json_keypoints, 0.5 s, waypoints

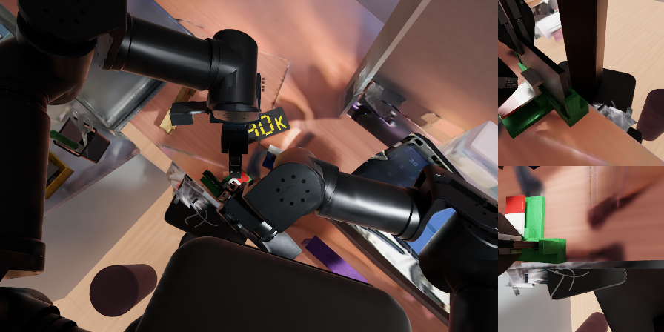R 220 83 76, 13 23 -97, -88 47 0, 7. L 284 101 73, -62 -18 -76, 73 22 -64, 0. Camera 154 28 853, 19 6 -98, 31 -95 0
{"right": {"points": [205.1, 55.8, 192.0, 232.0, 76.7, 76.2, 208.1, 89.6, 76.1]}, "left": {"points": [358.3, 122.4, 165.2, 291.3, 103.3, 66.9, 276.6, 99.0, 79.8]}}

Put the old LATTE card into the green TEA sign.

{"right": {"points": [206.5, 54.9, 191.1, 239.7, 71.6, 74.9, 200.6, 92.4, 75.1]}, "left": {"points": [358.1, 122.4, 166.0, 290.9, 103.1, 68.0, 276.3, 98.8, 80.9]}}
